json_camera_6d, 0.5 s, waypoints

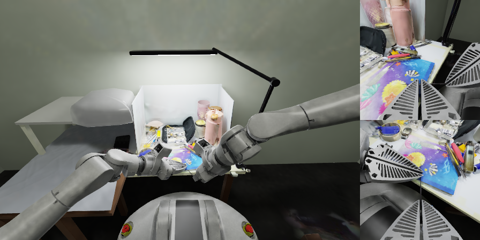R 72 258 642, -25 59 77, 82 -29 49, 2. L 18 222 692, 67 25 70, 58 41 -70, 3. Base. Camera 567, -1 -86 -51
{"right": {"position": [0.072, 0.258, 0.642], "rotation": [-0.516, -0.753, 0.409, 0.818, -0.293, 0.494], "gripper": 0.002}, "left": {"position": [0.018, 0.222, 0.692], "rotation": [0.463, -0.876, -0.137, 0.576, 0.415, -0.704], "gripper": 0.003}, "base": [0.000, 0.000, 0.000]}

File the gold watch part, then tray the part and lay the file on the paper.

{"right": {"position": [0.070, 0.255, 0.648], "rotation": [-0.522, -0.743, 0.419, 0.818, -0.297, 0.494], "gripper": 0.000}, "left": {"position": [0.018, 0.222, 0.692], "rotation": [0.463, -0.876, -0.137, 0.576, 0.414, -0.705], "gripper": 0.000}, "base": [0.000, 0.000, 0.000]}
